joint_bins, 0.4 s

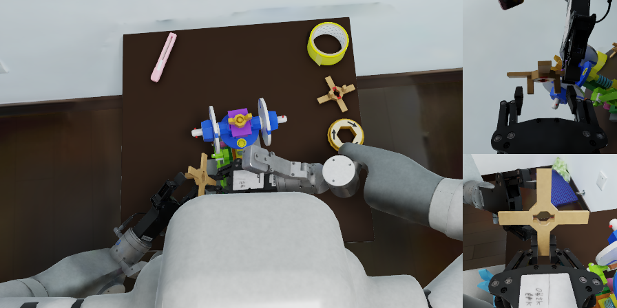R joints 37 45 -90 -93 41 -14 22, 278 52 184, 6 95 -32, 99 -9 -7, 14. L joints -6 45 80 -74 47 -15 74, 269 102 200, 66 -69 29, -10 -47 -88, 56. Camera 10 23 1291, 28 -1 -96, -3 -100 0

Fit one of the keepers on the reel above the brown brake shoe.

128 128 128 128 128 128 128 0 128 127 125 126 128 128 123 204
